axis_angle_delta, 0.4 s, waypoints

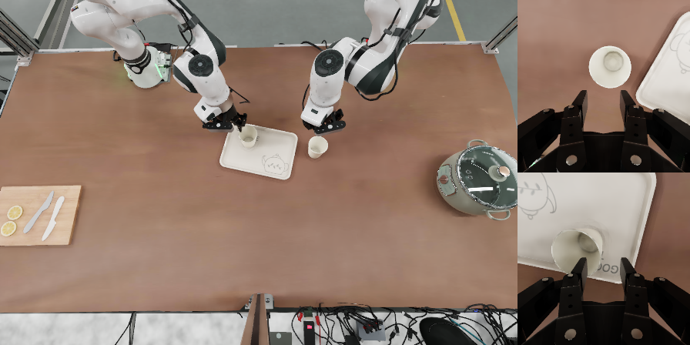R 357 -82 129, 1 17 -99, -11 -98 -17, 42. L 393 244 186, -3 16 -99, 16 -97 -16, 41. Camera 862 20 1039, -33 -1 -94, 0 100 -1

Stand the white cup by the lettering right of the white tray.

right position: 0.4 0.9 -1.4; rotation: -0.19 -0.89 -0.41 1.0
left position: 0.2 -0.1 0.0; rotation: -0.78 -0.38 0.50 0.2; gripper: 4.2
